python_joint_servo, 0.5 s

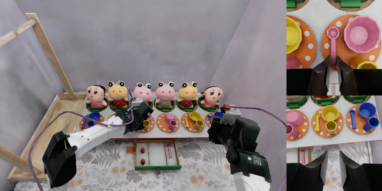R joints -17 48 56 -39 -10 -6, 263 -355 256, 86 -7 -50, -8 -100 0, 22. L joints -48 113 97 -41 -31 -40, 372 -7 143, 70 0 -71, 1 -100 1, 13. Camera -68 -24 810, 70 -3 -71, -1 -100 3
right.servo_j([-0.289, 0.834, 0.984, -0.683, -0.182, -0.102])
right.gripper.move(0.022)
left.servo_j([-0.844, 1.973, 1.699, -0.720, -0.547, -0.697])
left.gripper.move(0.013)

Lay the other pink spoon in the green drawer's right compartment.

right.gripper.move(0.021)
left.servo_j([-0.956, 1.903, 1.955, -1.087, -0.592, -0.778])
left.gripper.move(0.000)
